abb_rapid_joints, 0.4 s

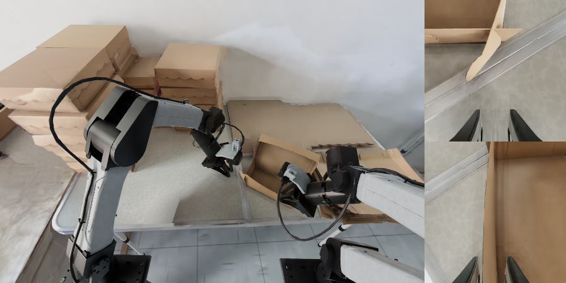R joints -10 62 22 -34 -36 -62, 195 -208 46, 32 54 -78, 85 -53 -2, 22. L joints -33 127 90 -49 37 83, 299 -45 28, -29 -54 -79, -88 47 1, 22. Camera -82 -12 572, 69 4 -72, 3 -100 -3
T_ROB_R: MoveAbsJ [-9.8,62.2,22.1,-33.9,-36.0,-62.2], vmax, fine, tool0;
T_ROB_R: g_MoveTo 21.9;
T_ROB_L: MoveAbsJ [-33.2,127.1,89.8,-48.7,37.4,82.8], vmax, fine, tool0;
T_ROB_L: g_MoveTo 21.8;

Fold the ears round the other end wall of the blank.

T_ROB_R: g_MoveTo 12.7;
T_ROB_L: MoveAbsJ [-33.4,127.6,89.6,-47.8,37.2,81.8], vmax, fine, tool0;
T_ROB_L: g_MoveTo 12.8;
